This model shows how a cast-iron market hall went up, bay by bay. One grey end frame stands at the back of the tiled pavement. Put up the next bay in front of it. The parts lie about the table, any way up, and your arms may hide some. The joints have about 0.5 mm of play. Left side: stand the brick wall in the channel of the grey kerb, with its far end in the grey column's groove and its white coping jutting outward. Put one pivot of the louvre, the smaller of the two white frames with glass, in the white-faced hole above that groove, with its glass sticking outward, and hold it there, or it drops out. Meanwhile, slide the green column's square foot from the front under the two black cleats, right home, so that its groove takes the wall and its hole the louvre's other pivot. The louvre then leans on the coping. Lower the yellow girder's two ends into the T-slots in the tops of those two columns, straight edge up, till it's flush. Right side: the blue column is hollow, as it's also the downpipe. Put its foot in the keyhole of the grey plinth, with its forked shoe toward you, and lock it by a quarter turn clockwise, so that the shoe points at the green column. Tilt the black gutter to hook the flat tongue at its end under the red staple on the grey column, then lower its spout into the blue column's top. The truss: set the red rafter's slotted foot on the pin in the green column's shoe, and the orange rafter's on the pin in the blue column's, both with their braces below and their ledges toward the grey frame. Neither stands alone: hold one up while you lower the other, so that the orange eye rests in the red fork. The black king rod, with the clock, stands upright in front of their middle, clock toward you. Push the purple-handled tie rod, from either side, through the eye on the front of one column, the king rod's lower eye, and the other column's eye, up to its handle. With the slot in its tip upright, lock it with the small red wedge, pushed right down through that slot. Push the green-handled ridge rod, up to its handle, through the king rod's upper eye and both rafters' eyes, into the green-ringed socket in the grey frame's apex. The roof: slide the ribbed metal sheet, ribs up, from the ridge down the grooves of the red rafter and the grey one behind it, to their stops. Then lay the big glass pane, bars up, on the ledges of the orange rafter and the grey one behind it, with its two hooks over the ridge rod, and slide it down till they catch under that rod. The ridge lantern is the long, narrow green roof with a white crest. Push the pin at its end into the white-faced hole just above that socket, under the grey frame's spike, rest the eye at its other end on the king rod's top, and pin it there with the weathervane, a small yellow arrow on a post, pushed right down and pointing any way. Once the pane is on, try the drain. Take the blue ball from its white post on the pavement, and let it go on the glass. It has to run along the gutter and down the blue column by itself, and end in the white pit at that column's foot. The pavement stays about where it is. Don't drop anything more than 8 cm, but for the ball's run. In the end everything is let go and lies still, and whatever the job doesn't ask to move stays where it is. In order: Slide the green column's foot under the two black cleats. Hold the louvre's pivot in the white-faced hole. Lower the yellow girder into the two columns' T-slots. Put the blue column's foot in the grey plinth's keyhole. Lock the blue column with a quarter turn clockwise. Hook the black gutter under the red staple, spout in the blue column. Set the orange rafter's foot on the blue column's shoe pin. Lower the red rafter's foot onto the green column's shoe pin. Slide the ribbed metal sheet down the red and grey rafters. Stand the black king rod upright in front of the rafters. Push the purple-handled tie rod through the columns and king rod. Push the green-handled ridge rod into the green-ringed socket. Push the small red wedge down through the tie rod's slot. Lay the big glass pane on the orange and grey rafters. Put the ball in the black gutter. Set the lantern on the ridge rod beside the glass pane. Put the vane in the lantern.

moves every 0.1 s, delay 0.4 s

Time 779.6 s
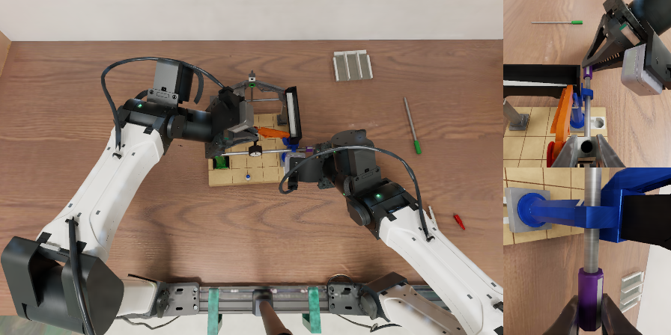C571 R538663316480568570495428569013 L502640314586551508509499400012

R489499499499500502490 L500501498
R487500499 L500501498
R491499500
R492499500
R491499500
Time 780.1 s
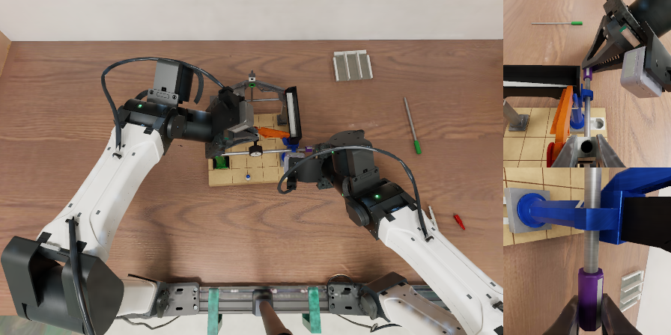C571 R536663316480568571495427569013 L502640313586550507509499400012

R493499501
R493499501
R492499501498499501490
R493499501
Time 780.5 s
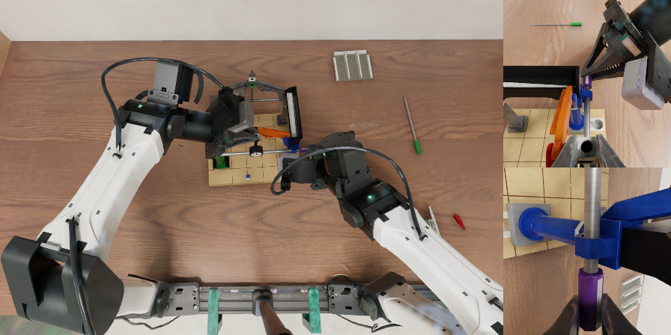C571 R534663316480568571495427569013 L502640313586550507509499400012

R496499501
R497500501
R497500501
R497500501
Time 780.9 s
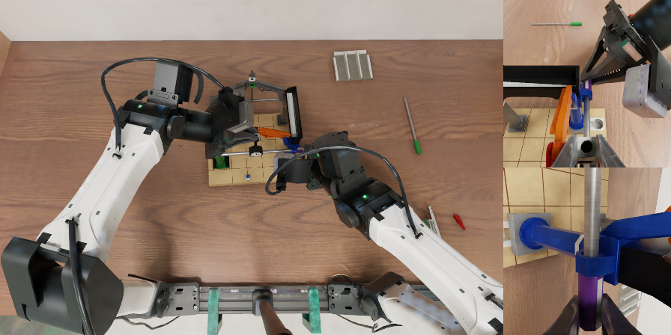C571 R532663316480568571495427569013 L502640313586550508509499400012

R497500501
R497500501
R497500501
R497500501
R497500501
R497500501
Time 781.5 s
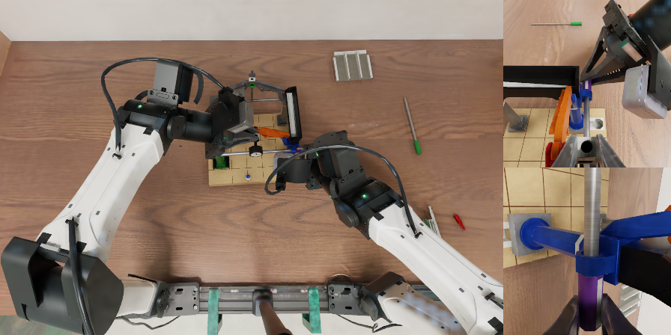C571 R532663316480568570495428569013 L502640313586550508509499400012

R497500501
R497500501
R497499501
R497500501
R497499501
R498500500
R499500500500500500490
R499500500500500500532
R499500500500500500532
R501500501499500500522
R505500502
R504499502
R505499502
R505499502
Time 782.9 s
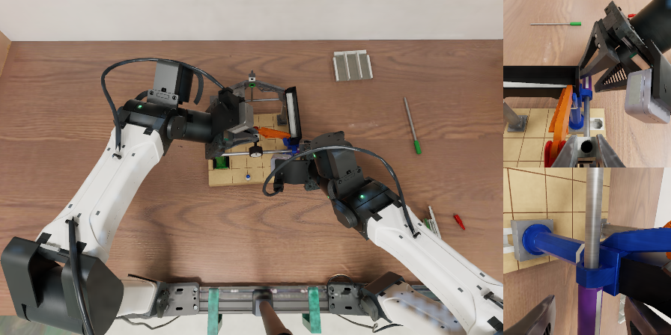C571 R530663315479568570494428569044 L502640313586550507509499400012

R505499502
R505499502
R505499502
R505499502
R503499501
R502500501
R502500501
R502500501
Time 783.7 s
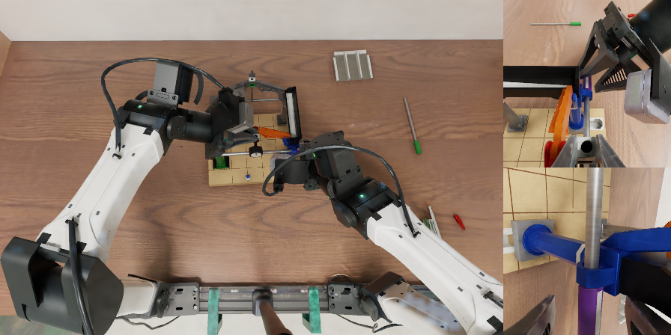C571 R530663315479569570494428569044 L502640313586550507509499400012

R502500501
R502500501
R502500501
R502500501
R502500501
R502500500
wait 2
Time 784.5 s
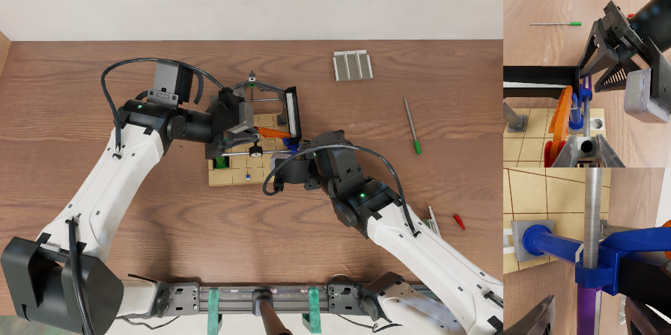C571 R530663315479569569494428569044 L502640313586550507509499400012

R503497497
R504494494
R507486488
R508477483503501500500
R508471479504501501500
R509469477504502501500
R513475481502504502500
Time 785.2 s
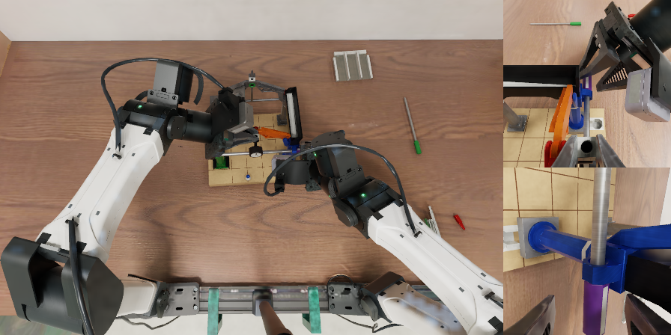C571 R532663313480571568493430571044 L502640313586550507509499400012

R517479486501507504500
R526493500499512507500
R534503511498517510500
R526507510498513508500
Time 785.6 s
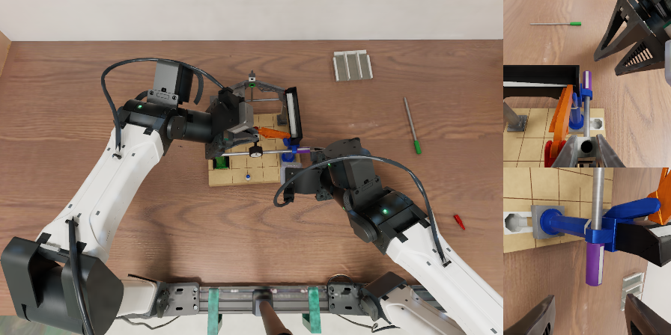C571 R535655306479570568495429571044 L502640313586550507509499400012

R523513509496512509500
R526520511494513511500
R523521508494511509500
R523523507494511510500
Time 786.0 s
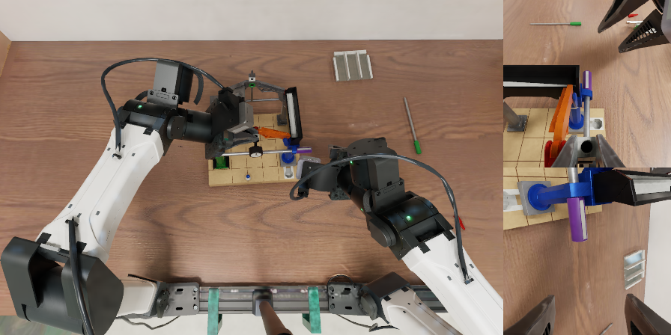C571 R545652308485569571510430570044 L502640313586550507509499400012

R525525508494513511500
R522525505493511509500
R523528505492511510500
R526527508493513512500
